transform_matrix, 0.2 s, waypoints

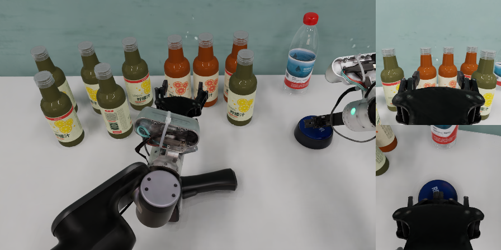R 586 -275 59, 64 7 -77, 11 -99 0, 0. L 601 33 169, 98 -19 2, -19 -98 0, 66. Camera 110 25 588, 68 0 -73, -4 -100 -4
right matrix: 0.764 0.108 0.636 0.586 0.083 -0.994 0.069 -0.275 0.640 0.000 -0.769 0.059; gripper: 0.000
left matrix: -0.021 -0.186 0.982 0.601 0.003 -0.983 -0.186 0.033 1.000 -0.001 0.021 0.169; gripper: 0.066

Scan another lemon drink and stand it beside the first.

right matrix: 0.764 0.108 0.636 0.586 0.083 -0.994 0.069 -0.275 0.640 0.000 -0.768 0.059
left matrix: -0.004 -0.137 0.991 0.594 0.001 -0.991 -0.137 0.067 1.000 0.001 0.004 0.164; gripper: 0.067
